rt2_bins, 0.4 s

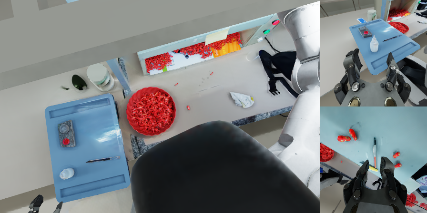R 582 -444 343, 36 20 -91, 49 -87 1, 32. L 158 489 217, 75 -61 -26, -63 -78 0, 74. Camera 192 16 1040, 17 -7 -98, -39 -92 0

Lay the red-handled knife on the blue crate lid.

0 139 134 98 128 128 128 187 128 128 128 128 128 128 97
